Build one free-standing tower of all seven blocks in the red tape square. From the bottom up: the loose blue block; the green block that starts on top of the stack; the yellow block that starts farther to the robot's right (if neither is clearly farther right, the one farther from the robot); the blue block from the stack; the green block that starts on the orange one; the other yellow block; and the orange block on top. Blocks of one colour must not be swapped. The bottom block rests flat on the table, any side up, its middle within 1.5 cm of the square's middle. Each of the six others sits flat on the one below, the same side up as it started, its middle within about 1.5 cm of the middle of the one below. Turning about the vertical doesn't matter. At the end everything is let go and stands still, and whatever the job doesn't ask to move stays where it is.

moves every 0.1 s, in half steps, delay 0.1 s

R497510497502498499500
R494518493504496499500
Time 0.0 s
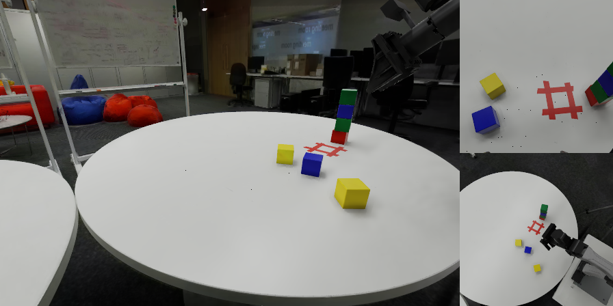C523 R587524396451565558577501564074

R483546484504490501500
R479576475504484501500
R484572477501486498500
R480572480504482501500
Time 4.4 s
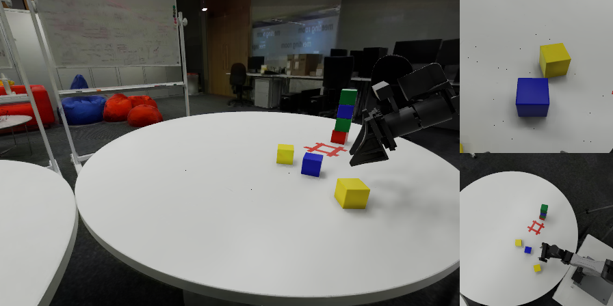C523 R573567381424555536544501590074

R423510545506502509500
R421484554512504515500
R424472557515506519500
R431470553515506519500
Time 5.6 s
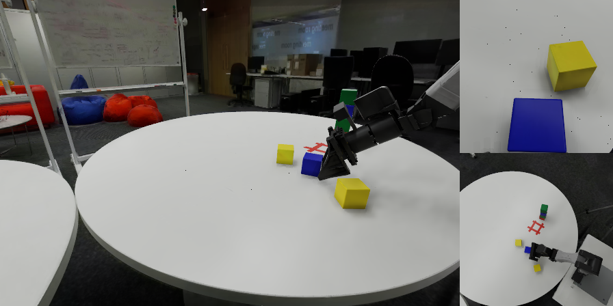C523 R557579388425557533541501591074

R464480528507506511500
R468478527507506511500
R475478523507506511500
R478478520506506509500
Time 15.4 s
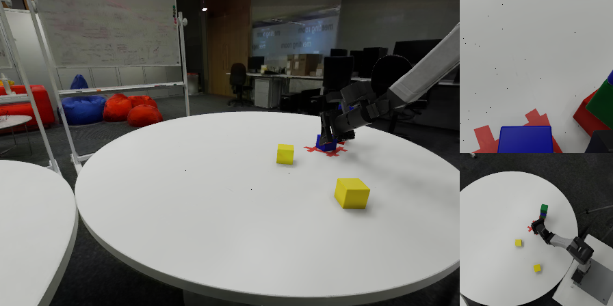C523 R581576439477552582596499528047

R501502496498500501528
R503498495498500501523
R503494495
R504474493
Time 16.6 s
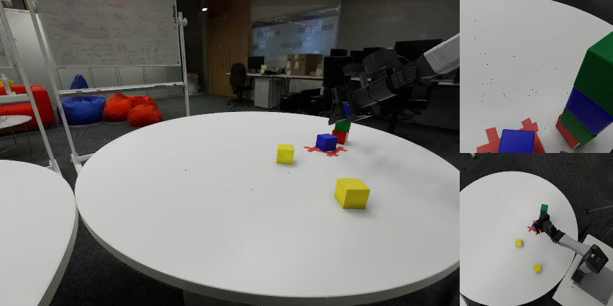C523 R589554435468551580593501537074

R564450460480440487500
R551442474482438488500
R545428482487436491500
R540422495490434492500
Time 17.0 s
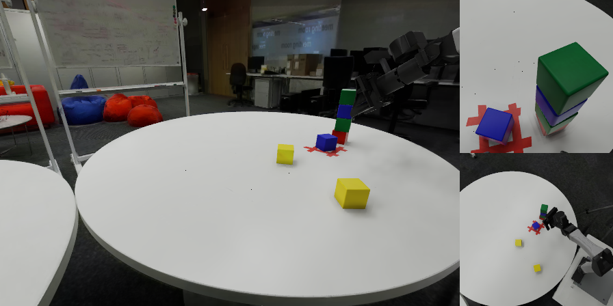C523 R603546435455558567583500556074

R539430506488434493500
R534446520483434490500
R531456525478436489500
R519464518479446491500
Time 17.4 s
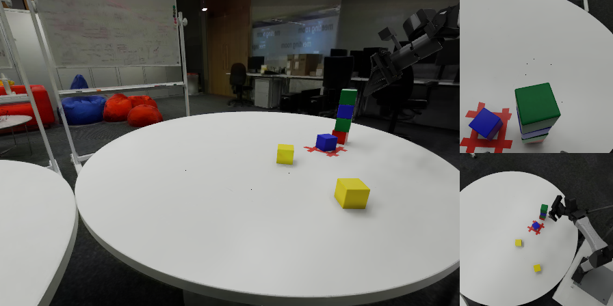C523 R612531444440560554565496576074

R510470506480454493500
R500488475481468497500
R494502462481480499500
R496510453482488501500
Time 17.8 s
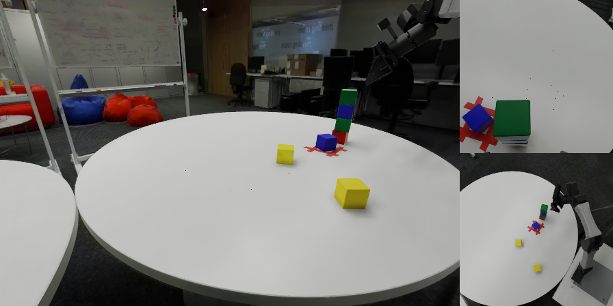C523 R615525452434563540549496587074

R498506468487494499500
R497500480492496500500
R499496488
R498494492
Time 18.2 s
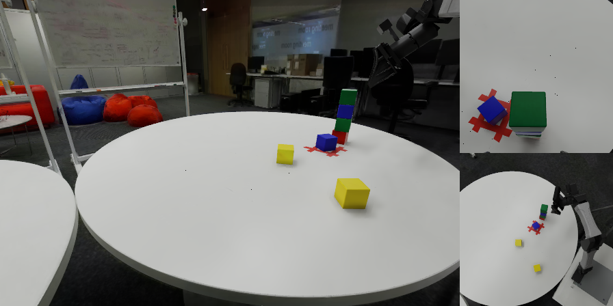C523 R615527448432566534546502589074

R497496497
hold
hold
hold
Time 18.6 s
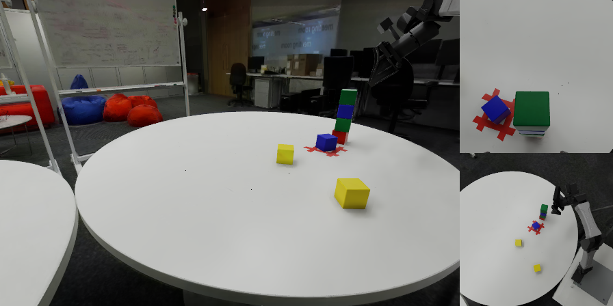C523 R614526447432566533545503589074

hold
R482516511502502499500
R466530521
R456544528
R452546531502504499500
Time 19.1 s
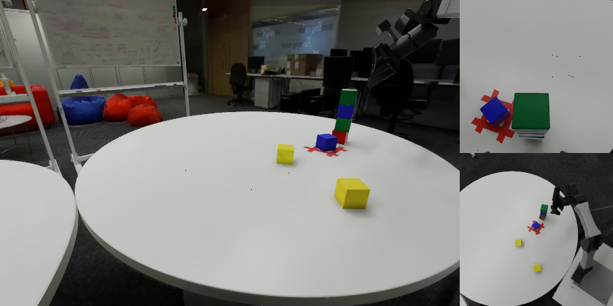C523 R612528448432565532545503589074

R461544533501506498500
R474540534501508498500
R481534530503508497500
R490526523503508497500
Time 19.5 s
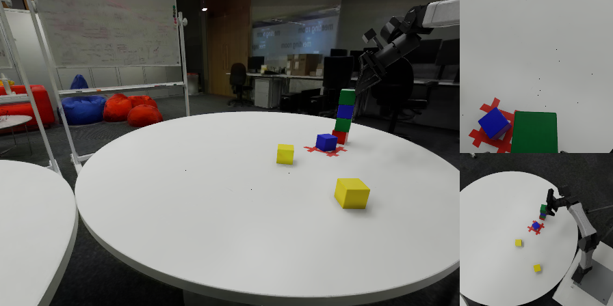C523 R605533451431565531544503590074

R493524519501508496500
R493522519501508496500
R488524518501506496500
R488524516501504496500
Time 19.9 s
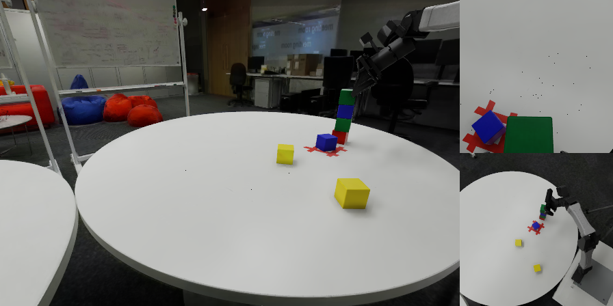C523 R604535452431565533546503589074

R488524516
R492522515501506498500
R495518514501506498500
R499514511501506498500
